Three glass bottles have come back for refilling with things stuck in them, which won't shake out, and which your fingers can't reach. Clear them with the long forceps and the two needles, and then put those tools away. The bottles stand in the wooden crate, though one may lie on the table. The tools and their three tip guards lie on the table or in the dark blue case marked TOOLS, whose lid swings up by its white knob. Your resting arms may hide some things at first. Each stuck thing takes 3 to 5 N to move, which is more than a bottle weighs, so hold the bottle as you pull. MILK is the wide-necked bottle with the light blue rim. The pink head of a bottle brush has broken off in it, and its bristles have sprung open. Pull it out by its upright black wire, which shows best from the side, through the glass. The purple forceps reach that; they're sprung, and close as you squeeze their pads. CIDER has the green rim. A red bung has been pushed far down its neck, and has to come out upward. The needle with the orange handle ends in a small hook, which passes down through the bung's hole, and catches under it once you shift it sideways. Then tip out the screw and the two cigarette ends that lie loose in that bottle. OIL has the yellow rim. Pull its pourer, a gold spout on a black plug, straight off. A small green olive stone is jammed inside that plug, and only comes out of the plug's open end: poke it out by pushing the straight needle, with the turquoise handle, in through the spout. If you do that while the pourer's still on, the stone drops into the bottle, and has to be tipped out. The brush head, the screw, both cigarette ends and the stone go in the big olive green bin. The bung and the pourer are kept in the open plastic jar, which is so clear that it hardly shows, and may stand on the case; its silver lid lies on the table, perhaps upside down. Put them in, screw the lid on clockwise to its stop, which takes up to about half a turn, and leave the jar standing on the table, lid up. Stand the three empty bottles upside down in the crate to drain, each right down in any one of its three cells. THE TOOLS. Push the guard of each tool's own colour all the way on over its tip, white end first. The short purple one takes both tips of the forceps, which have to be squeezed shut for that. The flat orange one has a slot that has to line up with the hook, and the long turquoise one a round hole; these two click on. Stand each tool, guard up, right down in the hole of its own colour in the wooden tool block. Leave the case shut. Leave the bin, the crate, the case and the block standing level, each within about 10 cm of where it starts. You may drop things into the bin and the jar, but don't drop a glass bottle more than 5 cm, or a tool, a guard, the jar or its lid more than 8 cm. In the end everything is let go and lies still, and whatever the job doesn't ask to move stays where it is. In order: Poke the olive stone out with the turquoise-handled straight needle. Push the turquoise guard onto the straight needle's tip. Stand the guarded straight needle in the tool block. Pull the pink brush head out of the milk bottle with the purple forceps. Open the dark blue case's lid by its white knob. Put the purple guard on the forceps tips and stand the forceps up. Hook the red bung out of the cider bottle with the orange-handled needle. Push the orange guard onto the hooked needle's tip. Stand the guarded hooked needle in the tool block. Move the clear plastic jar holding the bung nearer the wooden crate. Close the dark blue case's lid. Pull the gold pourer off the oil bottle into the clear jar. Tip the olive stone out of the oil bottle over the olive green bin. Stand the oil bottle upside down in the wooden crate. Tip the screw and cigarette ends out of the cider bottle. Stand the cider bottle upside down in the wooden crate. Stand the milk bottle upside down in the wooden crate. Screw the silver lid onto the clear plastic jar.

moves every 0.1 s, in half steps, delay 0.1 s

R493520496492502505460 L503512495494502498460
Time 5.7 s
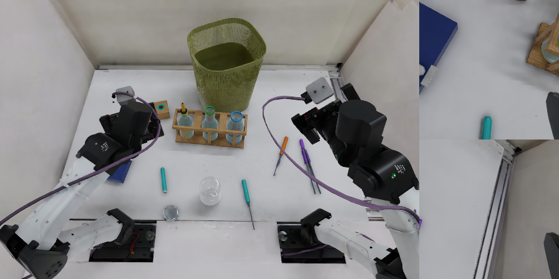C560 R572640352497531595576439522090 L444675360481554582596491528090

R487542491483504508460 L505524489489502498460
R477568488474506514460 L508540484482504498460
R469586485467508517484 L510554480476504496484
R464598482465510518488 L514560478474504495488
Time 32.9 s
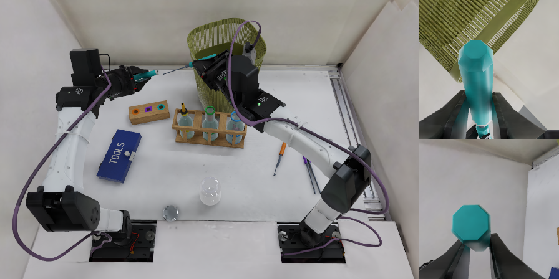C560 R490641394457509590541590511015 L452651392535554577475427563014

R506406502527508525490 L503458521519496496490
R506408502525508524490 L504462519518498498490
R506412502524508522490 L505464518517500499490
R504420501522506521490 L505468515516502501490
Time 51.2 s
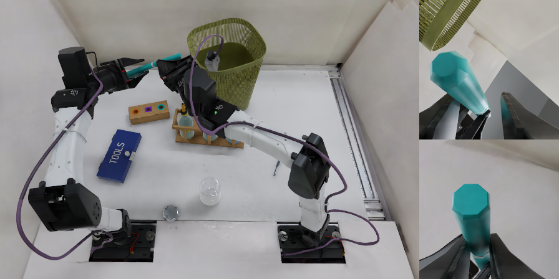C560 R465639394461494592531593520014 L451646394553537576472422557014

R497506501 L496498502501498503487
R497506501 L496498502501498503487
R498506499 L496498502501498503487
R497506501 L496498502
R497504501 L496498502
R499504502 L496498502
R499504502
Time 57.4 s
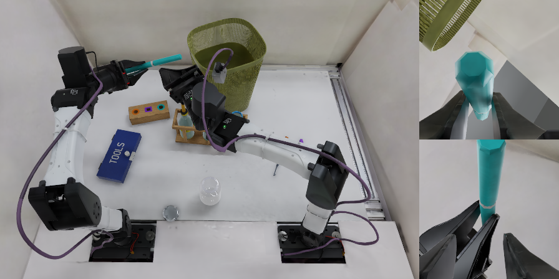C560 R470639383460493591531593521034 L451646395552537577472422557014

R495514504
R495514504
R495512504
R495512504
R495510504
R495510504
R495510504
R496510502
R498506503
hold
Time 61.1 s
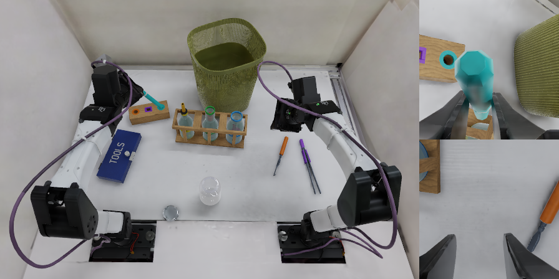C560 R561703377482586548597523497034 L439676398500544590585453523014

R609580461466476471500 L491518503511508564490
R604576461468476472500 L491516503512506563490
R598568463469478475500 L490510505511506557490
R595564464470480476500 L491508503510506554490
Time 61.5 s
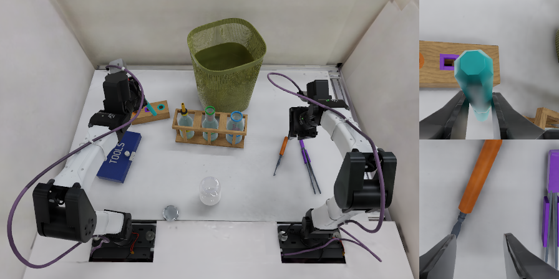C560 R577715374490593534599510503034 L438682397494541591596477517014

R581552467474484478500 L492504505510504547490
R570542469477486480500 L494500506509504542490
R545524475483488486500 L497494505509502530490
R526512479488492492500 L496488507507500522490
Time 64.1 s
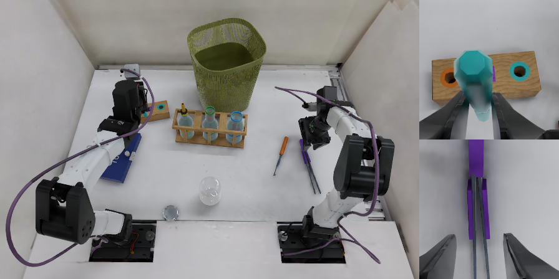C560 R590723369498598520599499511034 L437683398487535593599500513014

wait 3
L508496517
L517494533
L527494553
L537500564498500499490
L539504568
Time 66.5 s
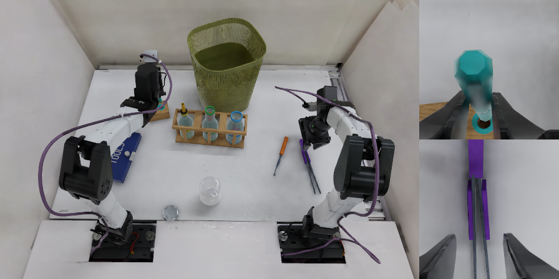C560 R590723369498598520599499511034 L448688418489534593599500512014

L497534491494496501490
L497536491493498500490
L496536488492498502490
L496536488492498502490
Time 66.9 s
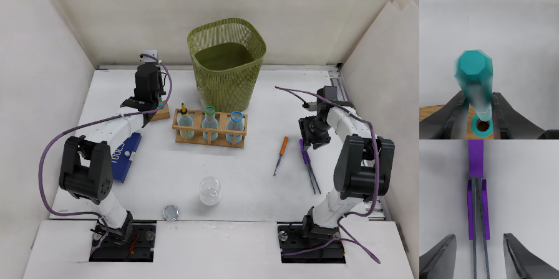C560 R590723369498598520599499511034 L448688418489534593599500512014

L497534491493498500490
L497522493
L499508497
hold
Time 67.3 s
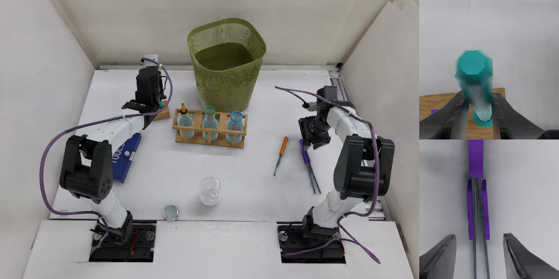C560 R590723369498598520599499511034 L447693417488537592599500513014

L500494500
L500494500
L500494500
L500494500
L500494500
L500496500
L500494500
L500496500
L500496500
L500496500
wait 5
L500500500
L500502500
L500506500
L501512498
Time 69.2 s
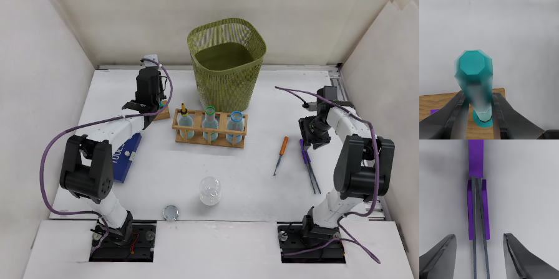C560 R590723369498598520599499511034 L447693417488536592599500513014

L501518498
L501522498
L501518498
L500518500
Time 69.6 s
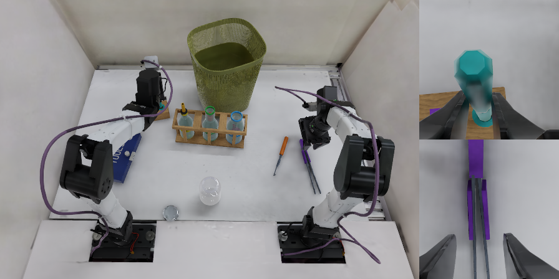C560 R590723369498598520599499511034 L447694417488536592599500513014

L500516500
L502514501
L502514501
L502514501
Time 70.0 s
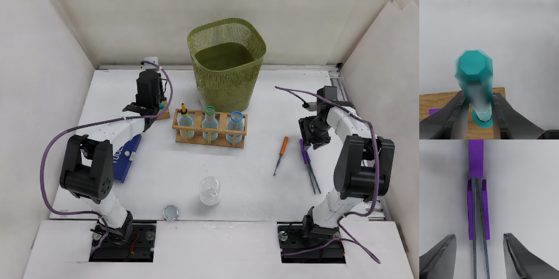C560 R590723369498598520599499511034 L447694417488535593599499513014

L500514500
L500514500
L500514500
L500514500
L500514500
L500512500
L500508500
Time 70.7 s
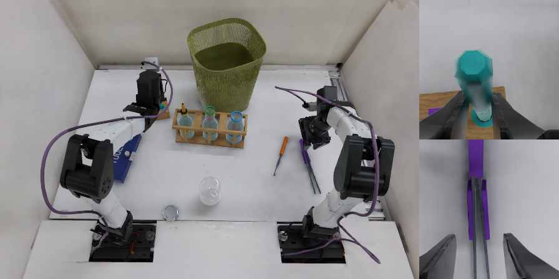C560 R590723369498598520599499511034 L447696417488536592599500513014

hold
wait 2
L500506500
L500512500
L501520498
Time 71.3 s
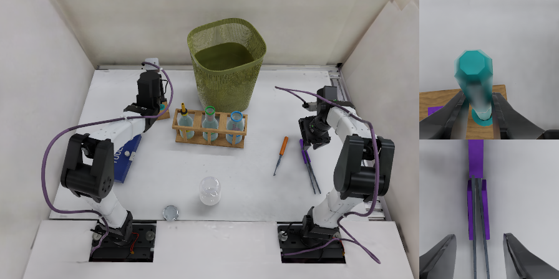C560 R590723369498598520599499511034 L447697417488536592599500513014

L501524498
L501522498
L500520500
L500514500
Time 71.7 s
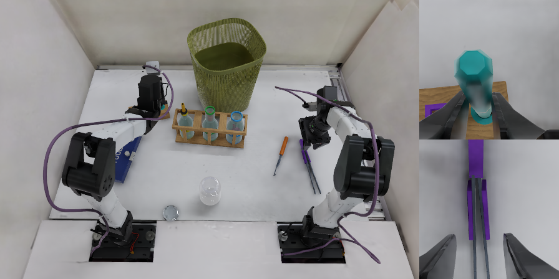C560 R590723369498598520599499511034 L447700417488536592599500513014

L500516500
L501516498
L501516498
L501512498
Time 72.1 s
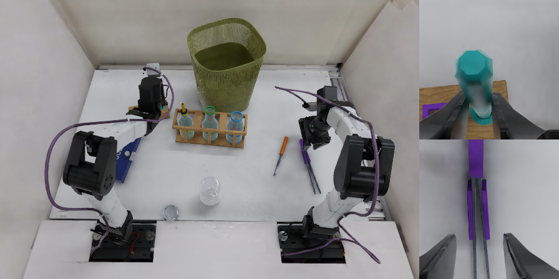C560 R590723369498598520599499511034 L448701417488536593599500513014

L499510497
L499508497
L499508497
L499506497
L499506497
L499506497
L499506497
L499506497
L499506497
L499506497
L499506497
L499506497
L499506497
L499506497
L499506497
L499506497
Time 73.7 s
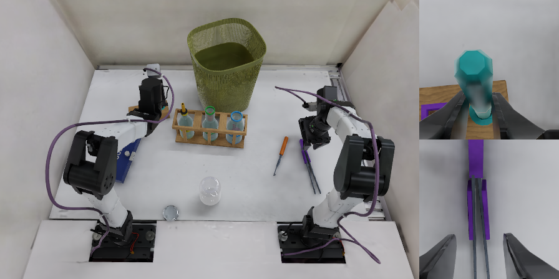C560 R590723369498598520599499511034 L448702417488535593599499513014

L499506497
L499506497
L499506497
L498504499
L501504498
L499504497
L498506499
L501504498
L501504498497500501521
L500504500497500501521
L498504499497500501519
L501490506
L502476508508500498500
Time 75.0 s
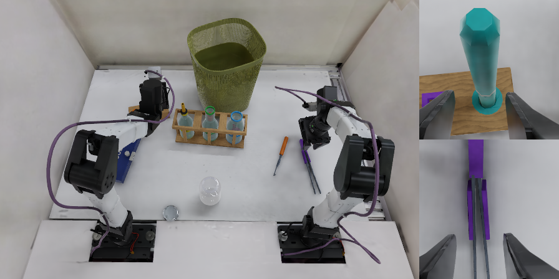C560 R590723369498598520599499511034 L447706415487541590599502513034

L502474511511500498500
L502474511511500498500
L503474509511500498500
L502476508508500498500
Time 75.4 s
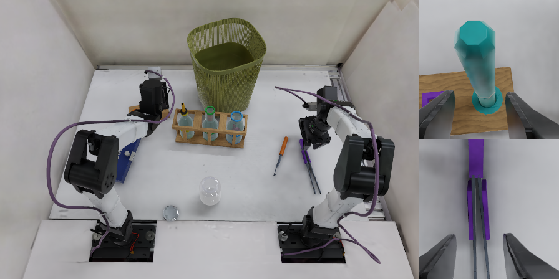C560 R590723369498598520599499511034 L447705416487539591599501513034

L501480506507500497500
L501484503
L501486503
L501488503
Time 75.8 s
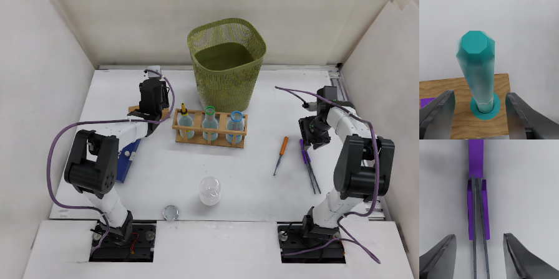C560 R590723369498598520599499511034 L447704416488538592599501513034

L500490500
L500490500
L500490500
L500490500
L500492500
L500496500
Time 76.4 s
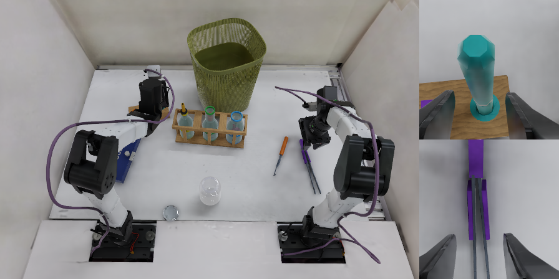C560 R590723369498598520599499511034 L447703416488537592599500513034

hold
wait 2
R499500497496500499500 L499502497
R497500493491498499500 L500502493499498502500
R498502489486498500500 L500500481
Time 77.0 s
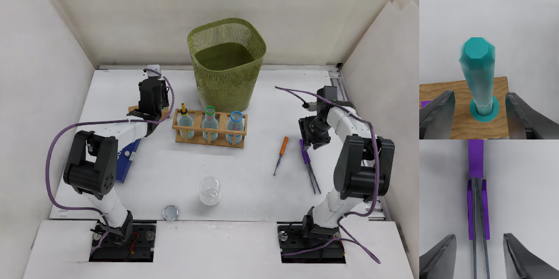C560 R589723369498598520599499511034 L448703416488537592599500513034

R499502487481500500500 L501498469
R502504489478500497500 L502500449496498502500
R500506488476500496500 L500508431491496503500
R501508484472500496500 L487520420483486501506
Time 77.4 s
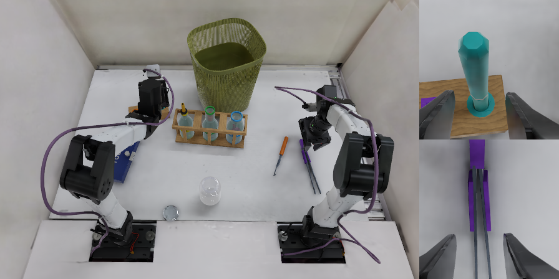C560 R590723367498599513599500511034 L449699412489534593599498512034

R499506483472500496500 L476532415476478496506
R499506483470500495500 L461546413471468493505
R499506480469500496500 L451560411466462490500
R499506480469500496500 L443568408461454487500
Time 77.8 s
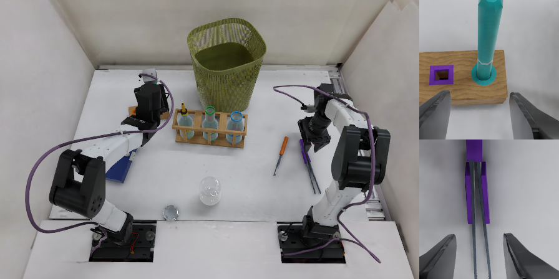C560 R590724366500600502599500511034 L447697402483539590597493522039

R499508480467500495500 L437570406459450485500
R499508480467500495500 L436568408459446483500
R497508479467500495500 L436558411462446482500
R497510479470500495500 L435548417464444482500
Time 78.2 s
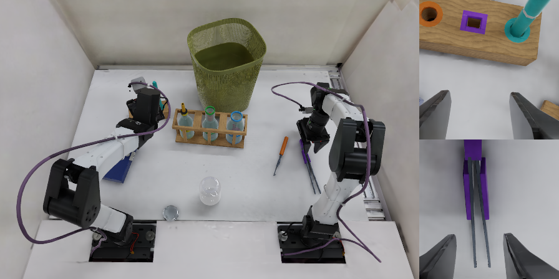C560 R590725365501600491599500511034 L442703391471555578590487542039

R499510480470500495500 L433534423469442482500
R498510482470500495500 L431528426470438483500
R499512483470500495500 L431530426469438485500
R499514480472500496500 L433534420467436485500
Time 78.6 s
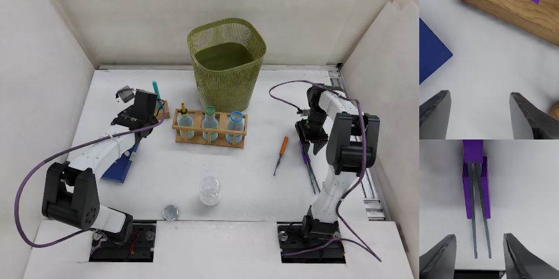C560 R590727365502598481599500511034 L435706383462568563575483564039

R498516477472500496500 L432540418463436488500
R499518480474500495500 L435546413460436488500
R499522483476500496500 L440552413457440489500
R497530486481500497500 L447556413457444489500
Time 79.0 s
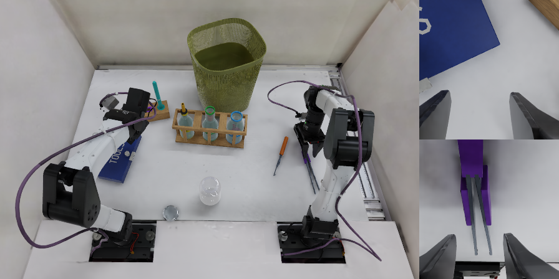C560 R590731363502596472599501511034 L426709373453578541549485586039

R499534487485500497500 L454552417458446487500
R499530490488500497500 L463546426462454489500
R498528492491498496500 L470542433465460492500
R498522492491498496500 L480532446472472496500
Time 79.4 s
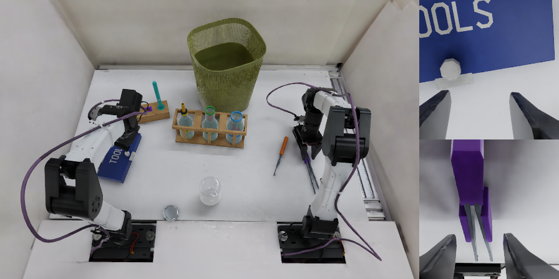C560 R590733363503595470599500510034 L422713366452585522528491596039

R498518489491498496500 L487526458475484498500
R497516486489500498500 L490520467478492500500
R497514486489500498500 L490516472479494503500
R498512484489500498500 L489516474481496504500
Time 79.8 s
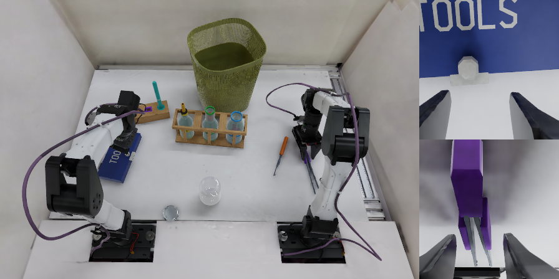C560 R590734363503596471599500511034 L421714365453586519524492597039

R498512484489500498500 L490516475481496504500
R498510484489500498500 L489514476482498505500
R499506487491500499500 L491508480488498504500
R499500490 L493502488493500503500
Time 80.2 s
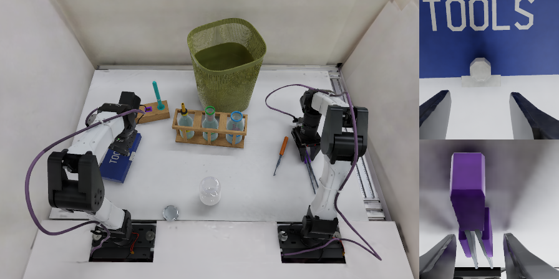C560 R590736362504595468599500511034 L421716362452587512523500597039

R500496493 L496498495
R499494494 L496498499
R501496496 L496498502
R499496497 L498498503
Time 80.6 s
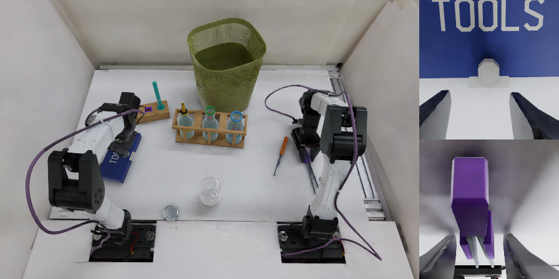C560 R590736362504594466599500510034 L421716362452587510522501597039

L498498503
L498498503
L498498503
hold
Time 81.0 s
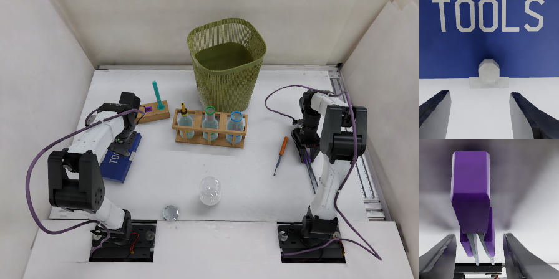C560 R590736361504594465599500510034 L420716362451587511522501598039

hold
hold
R501500503503500499466
R501500503503500499466
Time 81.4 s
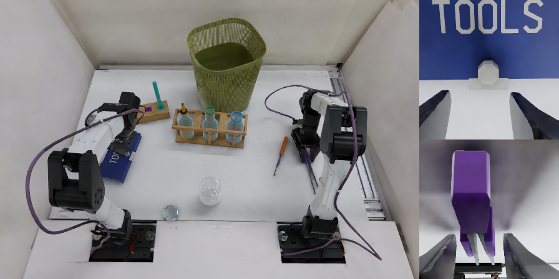C560 R590736361504594465599500510023 L420716362451587511522500598039

R501500503503498499477
R498500503502500501487
R499500502502500501487
R498500503502500501487
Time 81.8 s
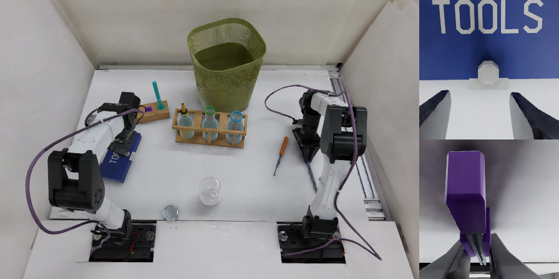C560 R590736361504594465599499511014 L420716362451587511522501597039

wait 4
L500504500
L501510503
L499518504
L497526508500498500500
L499538509
L497544508
L499540502
L498542496
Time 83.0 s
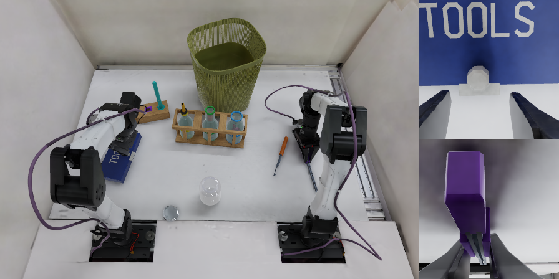C560 R590736361504594465599499511014 L420719364451587511522500598039

L497540493
L498542492
L498542489
L498538489
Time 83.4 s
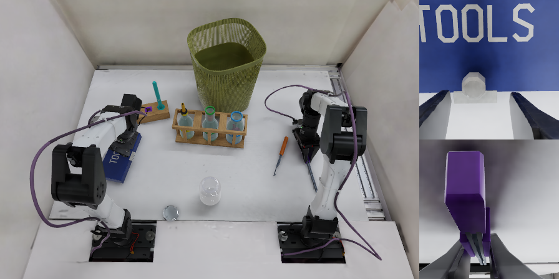C560 R590736361504594465599499511014 L420722364451587512522499598039

L498536492
L498536492
L498532489
L499528487
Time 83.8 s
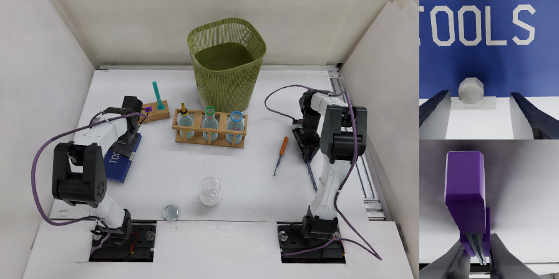C560 R590736361504594465599499511014 L420725365451586512522499598039

L499522487
L498520489
L499520487
L499520487
